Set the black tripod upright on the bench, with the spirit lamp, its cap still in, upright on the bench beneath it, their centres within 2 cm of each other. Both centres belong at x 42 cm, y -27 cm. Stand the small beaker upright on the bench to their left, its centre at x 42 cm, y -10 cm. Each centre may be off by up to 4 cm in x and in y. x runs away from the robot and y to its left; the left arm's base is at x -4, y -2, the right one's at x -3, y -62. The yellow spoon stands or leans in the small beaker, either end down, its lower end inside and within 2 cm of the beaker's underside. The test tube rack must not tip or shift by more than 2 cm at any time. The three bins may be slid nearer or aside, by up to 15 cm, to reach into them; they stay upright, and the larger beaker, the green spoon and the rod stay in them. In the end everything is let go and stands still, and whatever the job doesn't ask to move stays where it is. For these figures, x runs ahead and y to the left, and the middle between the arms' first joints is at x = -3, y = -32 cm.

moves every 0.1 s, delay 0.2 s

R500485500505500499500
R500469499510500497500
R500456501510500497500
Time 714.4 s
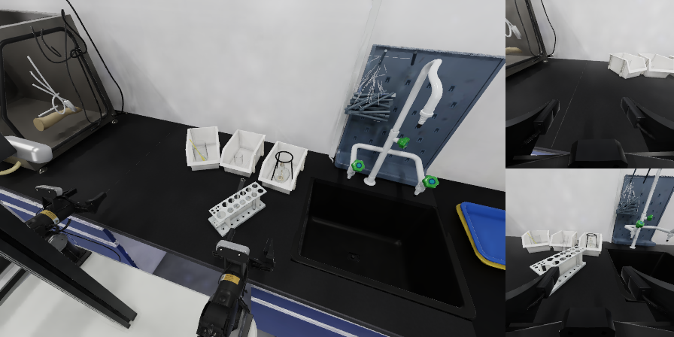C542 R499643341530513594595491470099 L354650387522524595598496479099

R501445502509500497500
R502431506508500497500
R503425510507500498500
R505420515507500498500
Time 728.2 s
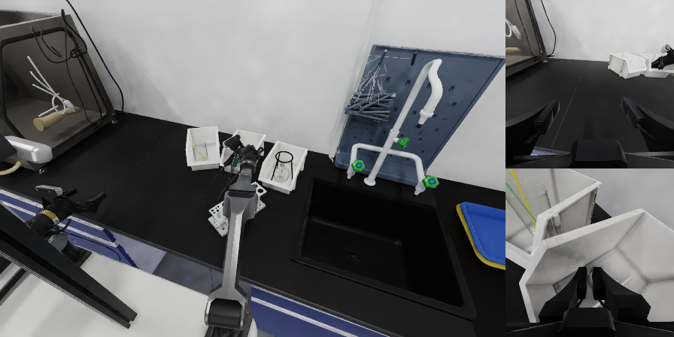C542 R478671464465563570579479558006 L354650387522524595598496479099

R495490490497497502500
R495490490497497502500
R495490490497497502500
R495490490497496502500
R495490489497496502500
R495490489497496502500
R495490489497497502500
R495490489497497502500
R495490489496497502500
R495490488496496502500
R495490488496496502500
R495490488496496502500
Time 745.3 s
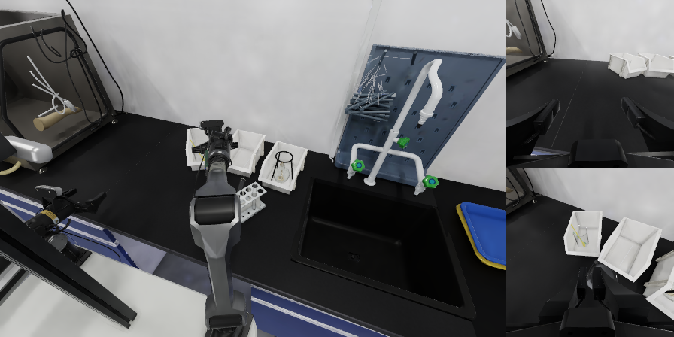C542 R462631423475567570596505529006 L354650387522524595598496479099

R483474463506501500500
R477479471507498500500
R471485480507496501500
R469488486507495501500
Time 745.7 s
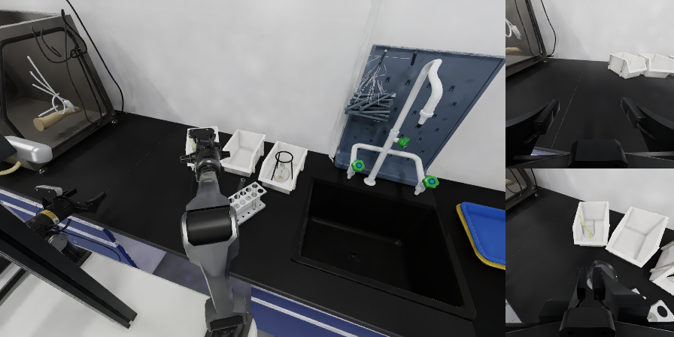C542 R455632411477570568596505528006 L354650387522524595598496479099

R468490494507495501500
R470490501507495502500
R473491506507495502500
R478492507506496501500
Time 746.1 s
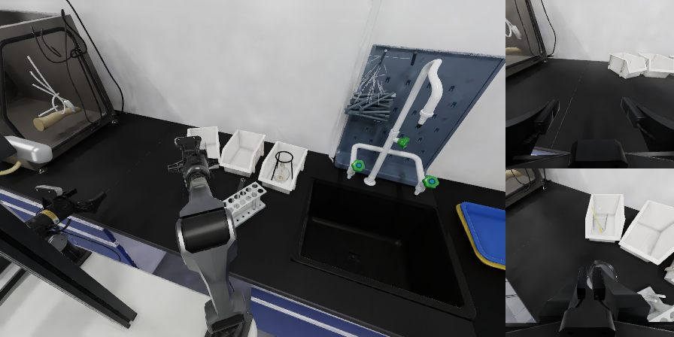C542 R445636406473571566594505534006 L354650387522524595598496479099

R484487506506497501500
R486483506507497502500
R488479506508498502500
R489477506508498502500
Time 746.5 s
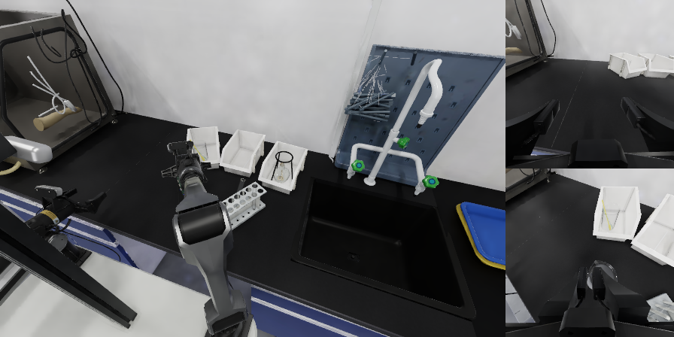C542 R438643406471572563593505538006 L354650387522524595598496479099

R490476506508498502500
R491476506508498502500
R492475506508498502500
R491475506508498503500
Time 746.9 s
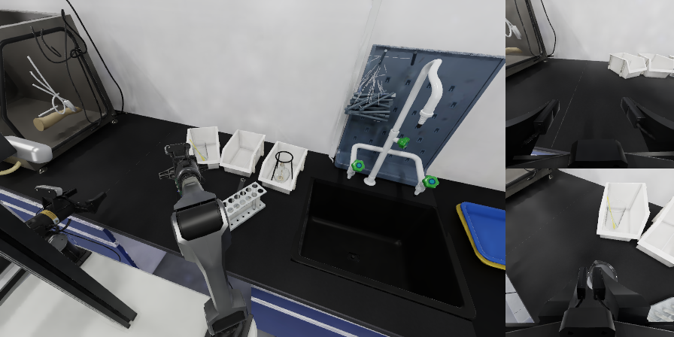C542 R435645407470573561592505539006 L354650387522524595598496479099

R492474506508498503500
R494472505509499503500
R496471505509499502500
R497470504509499502500
